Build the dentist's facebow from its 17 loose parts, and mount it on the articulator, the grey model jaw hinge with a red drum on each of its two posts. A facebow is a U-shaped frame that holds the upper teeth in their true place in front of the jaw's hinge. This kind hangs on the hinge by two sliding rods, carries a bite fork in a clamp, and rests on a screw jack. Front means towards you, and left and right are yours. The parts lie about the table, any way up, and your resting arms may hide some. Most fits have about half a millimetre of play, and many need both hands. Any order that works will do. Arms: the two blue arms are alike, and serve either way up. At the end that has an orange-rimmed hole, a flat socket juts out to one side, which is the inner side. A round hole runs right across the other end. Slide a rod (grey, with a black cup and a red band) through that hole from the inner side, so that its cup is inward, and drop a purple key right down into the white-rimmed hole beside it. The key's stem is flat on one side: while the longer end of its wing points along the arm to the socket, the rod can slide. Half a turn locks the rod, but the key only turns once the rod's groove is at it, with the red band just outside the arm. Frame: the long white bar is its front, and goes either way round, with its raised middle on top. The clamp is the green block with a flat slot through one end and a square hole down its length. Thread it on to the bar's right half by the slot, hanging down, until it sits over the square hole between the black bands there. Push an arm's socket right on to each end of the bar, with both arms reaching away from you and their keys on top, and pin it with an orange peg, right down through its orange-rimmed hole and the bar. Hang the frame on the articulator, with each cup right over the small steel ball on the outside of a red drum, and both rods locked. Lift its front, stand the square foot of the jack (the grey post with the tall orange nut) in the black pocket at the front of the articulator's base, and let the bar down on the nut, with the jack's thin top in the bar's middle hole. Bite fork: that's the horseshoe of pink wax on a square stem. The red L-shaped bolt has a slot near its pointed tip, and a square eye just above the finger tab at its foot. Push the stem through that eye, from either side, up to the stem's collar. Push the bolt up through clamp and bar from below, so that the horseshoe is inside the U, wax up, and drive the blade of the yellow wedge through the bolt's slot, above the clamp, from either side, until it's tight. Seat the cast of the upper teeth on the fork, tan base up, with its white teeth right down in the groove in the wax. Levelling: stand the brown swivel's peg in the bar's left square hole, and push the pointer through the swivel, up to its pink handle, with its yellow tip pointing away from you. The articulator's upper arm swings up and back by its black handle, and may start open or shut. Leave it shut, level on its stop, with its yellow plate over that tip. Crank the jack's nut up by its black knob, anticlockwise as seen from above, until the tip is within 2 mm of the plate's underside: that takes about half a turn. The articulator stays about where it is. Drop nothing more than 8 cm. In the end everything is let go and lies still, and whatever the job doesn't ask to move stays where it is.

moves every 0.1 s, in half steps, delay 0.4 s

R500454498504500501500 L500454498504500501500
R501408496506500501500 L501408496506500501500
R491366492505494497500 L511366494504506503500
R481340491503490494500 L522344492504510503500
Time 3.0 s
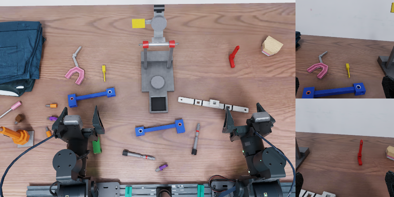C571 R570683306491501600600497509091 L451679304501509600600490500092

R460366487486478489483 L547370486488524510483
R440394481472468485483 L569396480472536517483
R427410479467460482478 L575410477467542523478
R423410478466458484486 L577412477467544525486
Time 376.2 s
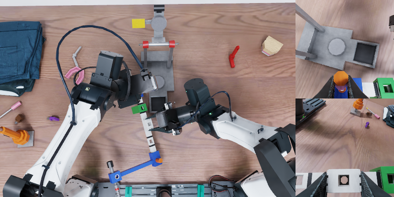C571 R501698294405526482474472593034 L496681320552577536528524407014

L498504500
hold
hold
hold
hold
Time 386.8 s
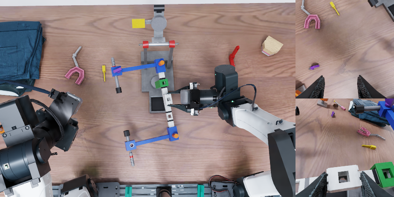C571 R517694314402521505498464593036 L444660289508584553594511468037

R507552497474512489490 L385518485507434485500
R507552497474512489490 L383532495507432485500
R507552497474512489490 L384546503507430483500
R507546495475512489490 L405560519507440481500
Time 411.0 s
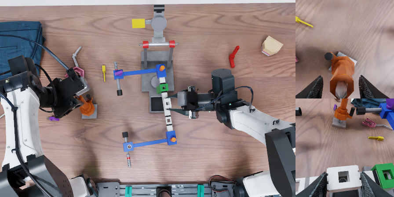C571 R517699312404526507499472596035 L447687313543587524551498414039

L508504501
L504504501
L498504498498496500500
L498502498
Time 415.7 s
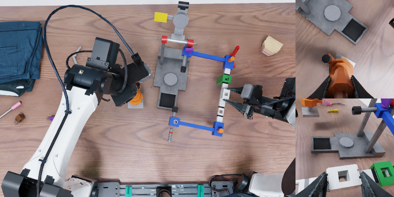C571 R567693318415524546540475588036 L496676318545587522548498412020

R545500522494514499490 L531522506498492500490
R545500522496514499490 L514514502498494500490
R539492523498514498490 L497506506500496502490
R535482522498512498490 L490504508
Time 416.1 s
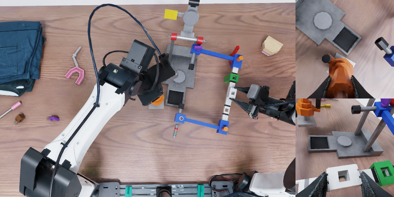C571 R569694319416524549542473587036 L511680319545587522550496413020

R533484522498512498490 L491502506
R535484522498512498490 L495502503
R535484522498512498490 L497502504
R535484522498512498490 L497502504
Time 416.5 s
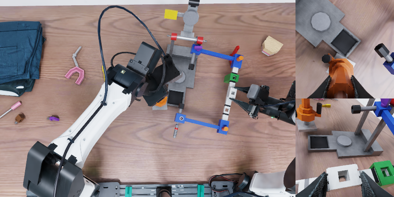C571 R570694319416525549542473587036 L512682319544587521552495415020

R535484522498512498490 L497502504
R535484522498512498490 L497502504
R535482522498512498490 L497502504
R535484522498512498490 L497502504
R533484522498512498490 L497502504
R531484520498512500490 L497502504
R531484520498512500490
R531484520498512500490
R531484520498512500490
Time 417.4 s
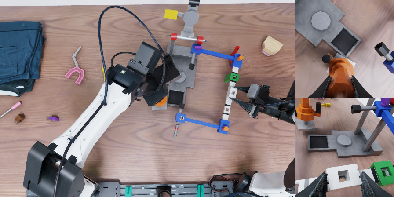C571 R570694319416525549542472587036 L512682319544587521552495415020

R531484520500512500490
R531484520500512500490
R531484520498512500490
R531484518498512500490
R531484518500512500490
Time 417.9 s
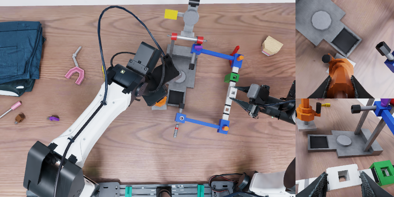C571 R570694319416525549542473587036 L512683319544587522552495415020

R531484520500512500490
R531486518498510500490
R531486518498510500490
R531486520500510500490
R531486520500512498490
R531486518500510498490
R529488517500510500490 L502506498500502498490
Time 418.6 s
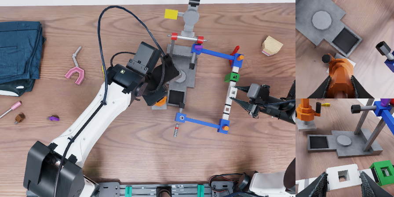C571 R570694319416526549542473587036 L512683320544587522552495414020

R529486517500510500490 L506512499499506496490
R529486517500510500490 L505514497499506496490
R529486517500510500490 L507514497499504496490
R529488517500510500490 L507508493497504495490
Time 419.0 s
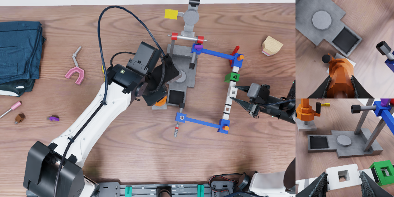C571 R570694319417526549542473587036 L512683320544587522552496414020

R529486517500510500490 L507504493497504495490
R527488517500510500490 L507500493
R528488515500510500490 L507500495
R528488515500510500490 L503500494498502500490
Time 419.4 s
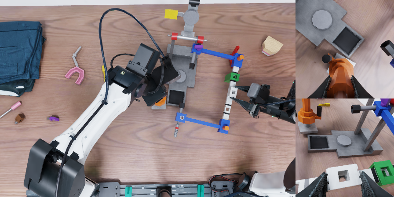C571 R570694319417526549542473587036 L512686320544587522551496414020

R528488515500510500490 L497502495498500502490
R528488515500510500490 L497502495
R528488515500510500490 L499502496
R528488515500510500490 L499502496
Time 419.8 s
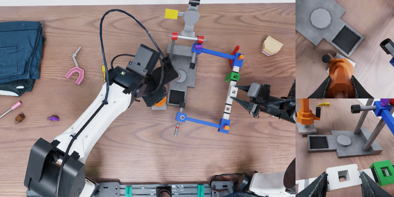C571 R570694319417526549542473586036 L512686320544587521550496414020

R528488515500510500490 L499502496
R528488515500510500490 L499502496
R528488515500510500490 L499500496
R528488515500510500490 L499500496
R528488515500510500490
R528488515500510500490
R526488515500510500490
R526488515500510500490
R526488515500510500490
R526488515500510500490
R526488515500510500490
R526488515500510500490 L500500500502502500490
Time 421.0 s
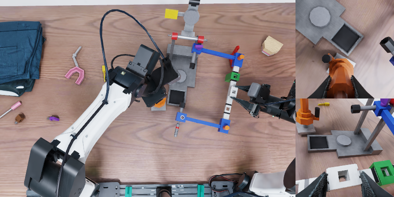C571 R570694319417526549542473586036 L511687320544588521550495414020

R526488515500510500490 L500504500
R526488515500510500490 L500508500
R526488515500510500490 L500510500
R526488515500510500490 L500514500
R526488515500510500490 L502514502
R526488515500510500490 L500510502
R526488515500510500490 L500508500
R526488515500510500490 L500506498
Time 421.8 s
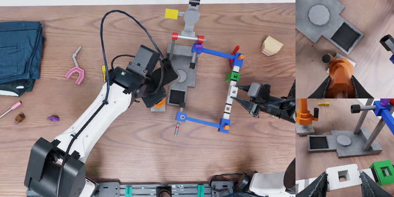C571 R570694320417526549543473586036 L511687319543588520550495414020

R526488513500510500490 L498508498
R526488513500510500490 L498506498
R526488513502510500490 L498504498
R526488513502510500490 L498502498
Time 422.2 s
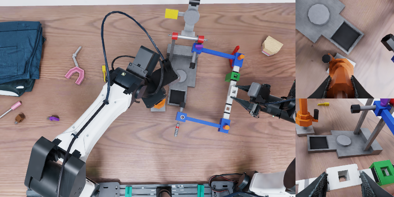C571 R570694320417526549543473586036 L511688319543588520550495414020

R526488513500510500490 L498502498
R524488512500508500490 L498504498
R524488512500508500490 L498502498
R524488512500510500490 L499504496
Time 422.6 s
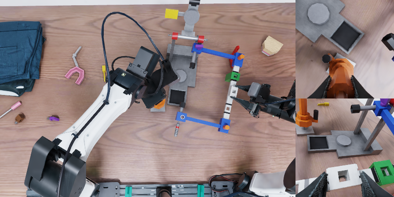C571 R571694320417526549543473586036 L511689319543588520550495414020

R524488512502508500490 L499502496
R524490512502508500490 L499502496
R524488512502508500490 L499502496
R524490512502508500490 L497504495
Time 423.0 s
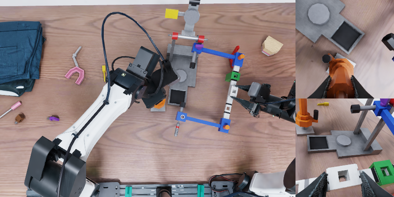C571 R571693320417526549543473586036 L511689320544588521550496413020

R524490512502508500490 L499502496
R524490512502508500490 L497502495
R524488512502508500490 L497502495
R524490512502508500490 L499504496500502502490
R524490512502508500490 L499504496
R524490512500508500490 L495512495499504504490
R524490512500508500490 L493522493497502506490
R524490512502508500490 L493522493497502506490
R522490512502508500490 L493520493497500506490
R521490510500508502490 L504484501505502497490
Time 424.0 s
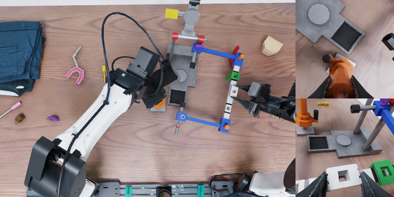C571 R571693320417526549543473586036 L511689320544588521549496413020

R521490510500508502490 L515450509514504488490
R521490510500508502490 L515450509514504488490
R521490510500508502490 L513452508512504490490
R521490510500508502490 L504486499503502496490
R521490510500508502490 L495514493495500503490
R521490510500508502490 L495514493
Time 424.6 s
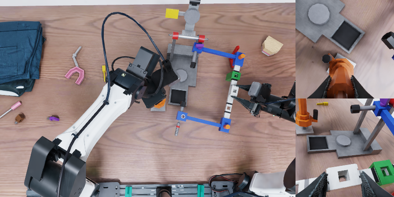C571 R571693320417526550543473586036 L512688320544587522549497413020

R521490510500508502490 L497512493
R521490510500508500490 L497508495
R521490510500508502490 L497508495
R521490510500508502490 L497508495
R521490510500508502490 L497508495
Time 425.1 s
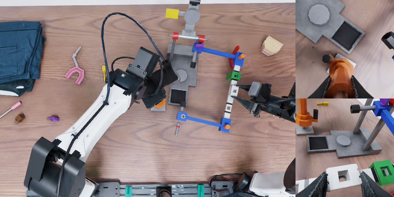C571 R571693320417526550543473586036 L511689320544587521549497413020

R521490510500508500490 L499508496
R521490510500508500490 L499508496
R521490510500508500490 L499506496
R521490510500508500490 L498506498
R521490510500508500490 L498506498
R521490510500508500490 L498506498
R521490510500508500490 L498506498
R521490510500508500490 L498506498
R521490510502508500490 L498506498
R521490510502508500490 L498506498
R521490510500508502490 L498506498
R521490510500508502490 L498506498
R519490509500508502490 L498506498
R519490509500508502490 L500502498
R519490507500508502490 L500500498500500500490
R519490507500506502490 L509486497505494497490
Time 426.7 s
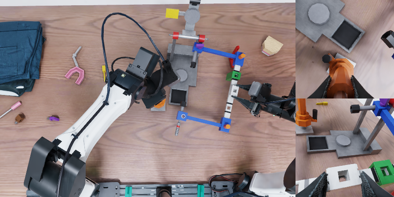C571 R571693320417526550543473586036 L511689320544587521549497413020

R519492507500506502490 L513474494507486493490
R519490507502506500490 L511476496505464493490
R519492509502506500490 L509476497505448493490
R519492507502506500490 L506476499502424490490
R519492507502506500490 L504476503502408488490
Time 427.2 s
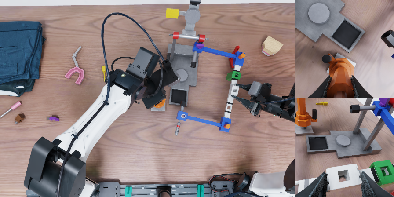C571 R571693320417526550543473586036 L511689320544587522550497414020

R519492507502506500490 L504476511500388488490
R519492507502506500490 L505476519502376488490
R519492509502506500490 L502476521502368488490
R519492509502506500490 L499478526506364489490
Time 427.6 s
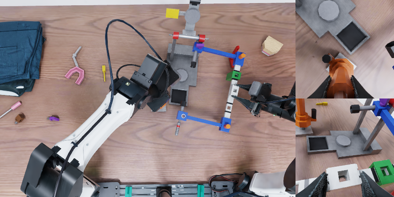C571 R571693320418526550543473586036 L513689319535587534573497431020

R519492507502506500490 L493478527510366490490
R519492507502506500490 L491480525514370490490
R519492507502506500490 L494482521518386489490
R519492507502506500490 L498484520520400489490
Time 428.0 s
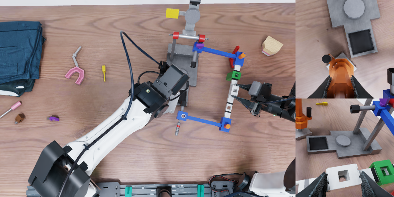C571 R571693320418526550543473586036 L515688319511589543598497481020

R519492509502506500490 L503484519520426489490
R519492509502506500490 L507486518518444489490
R519492507502506500490 L509486516518466491490
R519492507502506500490 L512484514516480493490
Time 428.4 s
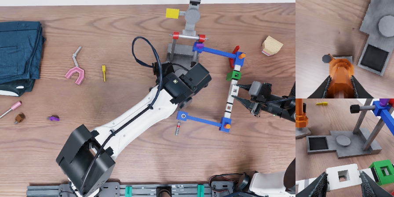C571 R571693320418526550543473586036 L512688320484589542593500537020

R519492507502506500490 L512484512513490494490
R519492507502506500490 L514484513511494496490
R519492509502506500490 L500494512508496501490
R519492507502506500490 L490502510505496505490
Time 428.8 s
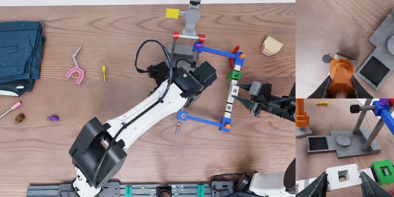C571 R571693320418526550543473586036 L511688321477588540583496556020

R519492507502506500490 L488502510505496505490
R519492507502506500490 L493502507505498505490
R519492507502506500490 L493502507505498505490
R519492507502506500490 L493502507505498505490
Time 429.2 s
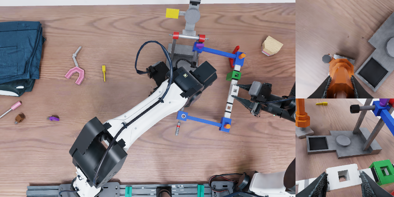C571 R571693320418526550543473586036 L511688322477588541582496557020

R519492509502506500490 L493502507505498505490
R519492507502506500490 L493502507505498505490
R519492507502506500490 L493502507505498505490
R519492507502506500490 L495502505503498505490
R519492507502506500490 L497502504
R519492507502506500490
R519492507502506500490
R519492507502506500490
R519492507502506500490
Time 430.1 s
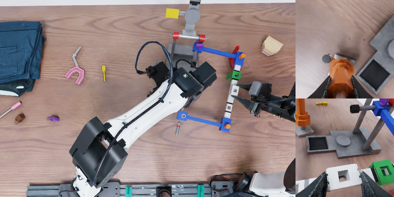C571 R571693320418526550543473586036 L510688322475587541582497557020

R519492507502506500490
R519492507502506500490 L500500502500498500514
R519492507502506500490 L500500502500498500512
R519492507502506500490 L502500502500500500508
R519492507502506500490 L504492501
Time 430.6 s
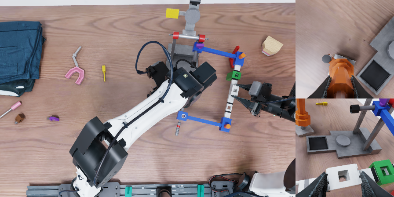C571 R571693320418526550543473586036 L510688322475587542582497557020

R519492507502506500490 L504490501
R519492507502506500490 L504490501
R519492507502506500490 L504490501
R519492507502506500490 L504490501
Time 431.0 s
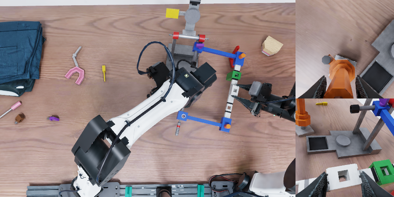C571 R571693320418526550544473586036 L510690322473587541582498557032

R519492507502506500490 L504490501
R519492507502506500490 L504490501
R519492507502506500490 L504490501
R517492507502506500490 L504490501
R519492507502506500490 L504490501
R517492507502506500490 L504490501
R519492507502506500490 L504492501
R517492507502506500490 L502494498
R517492507502506500490 L502494498
R517492507502506500490 L502494498
R517492507502506500490 L502494498
R517492507502506500490 L502496498
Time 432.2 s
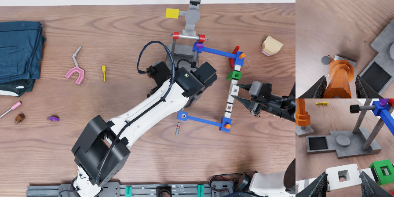C571 R572693321418527550544473586036 L510689322473587541582498557032

R517492507502506500490 L502496498
R517492507502506500490 L502496500
R517492507500506500490 L502496498
R517492507500506500490 L500496500
R517492507502506500490 L502496500
R504498503500502502490 L502496500
R492504497498500502490 L502496500
R485510491496500499490 L500496500
R480518484494498497490 L502496500
R470522476492496499490 L500496500
R461528469490494500490 L500496500
R455530466490492500490 L500496500
R450532461487490502490 L500496500
R452534461487490504490 L500496500
R452536461487490504490 L500496500
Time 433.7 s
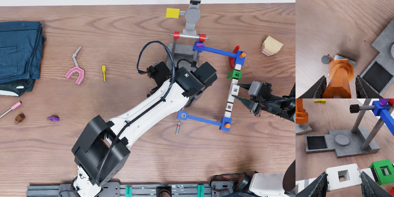C571 R572693321419528552544470585036 L510689322473587541582498557032

R454534463487488504490 L500496500
R457530466489488504490 L500496500
R455524466493486505490 L500496500
R452520463495484507490 L500496500
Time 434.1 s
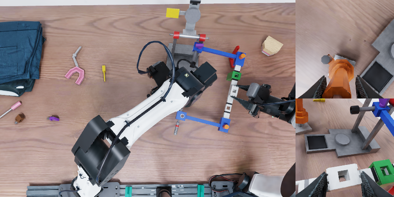C571 R571694320420529553545470584036 L510689322473587541582498557032

R452520463495484507490 L500496500
R453522465495484507490 L500496500
R453522465495484507490 L500496500
R453522465495484507490 L500496500
R453522465495484507490
R453522465495484507490
R463516471497488506490
R479508482499492504490
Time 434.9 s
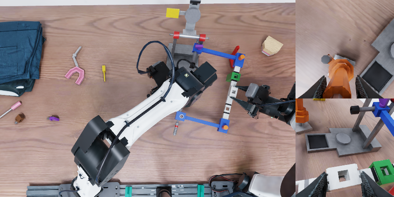C571 R571694320420529553545470584036 L510689322474587541582497557032

R489502492
R493498495
R492498497
R494498497
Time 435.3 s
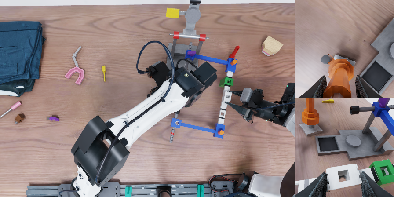C571 R566697316417529548541474587036 L510689322474587541582497557032

R494500497
R494500497
R494498497
R494500497
R494500497
R494500497
R494500497
R499490486500500502490
R503482474500502500490
R503474470
R503472470507502497490
R505476470506504499490
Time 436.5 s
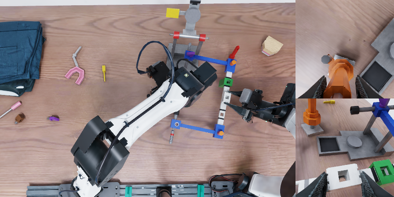C571 R565697315416528547541475588036 L510689322474587542582497557032

R505478470504504499490
R511480472502508498490
R515482472502510498490
R524486470502518500490
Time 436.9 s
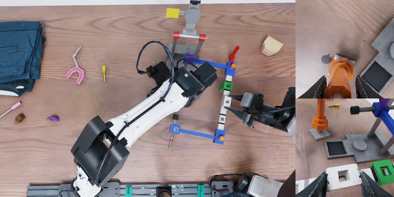C571 R564692309416529547540475588036 L510689322474587542582497557032

R528488468500522500490
R534494468496526499490
R538498468492528497490
R547492478495526493490
